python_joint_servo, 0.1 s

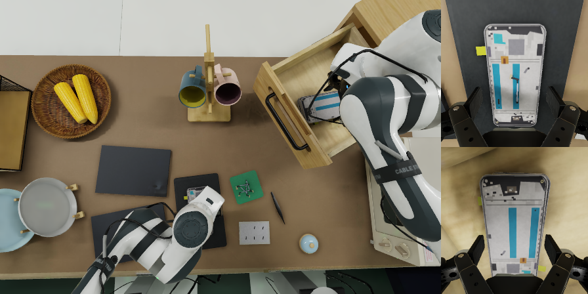R joints 0 27 6 -72 -2 98 -94, 687 -314 228, 0 0 -100, 98 19 0, 88. L joints -29 2 -14 -136 0 137 -46, 380 74 30, 0 1 -100, 10 -99 -1, 87. Camera 468 28 873, 16 -4 -99, -2 -100 3
right.servo_j([0.004, 0.467, 0.110, -1.258, -0.040, 1.711, -1.636])
right.gripper.move(0.088)
left.servo_j([-0.503, 0.029, -0.245, -2.379, 0.003, 2.392, -0.802])
left.gripper.move(0.087)

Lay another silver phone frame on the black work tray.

right.gripper.move(0.087)
left.servo_j([-0.504, 0.058, -0.245, -2.388, 0.012, 2.435, -0.810])
